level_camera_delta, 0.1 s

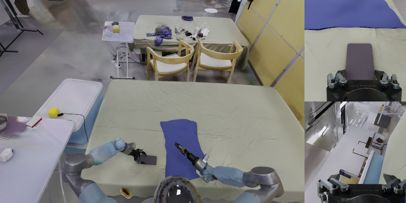R 181 1058 544, -74 -13 66, 13 93 33, 100. L -34 1261 505, 64 76 -6, -9 0 -100, 71. Camera 1269, 1 74 67, 100 -2 0

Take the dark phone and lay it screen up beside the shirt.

R500500500500500500501 L500495500500500500459
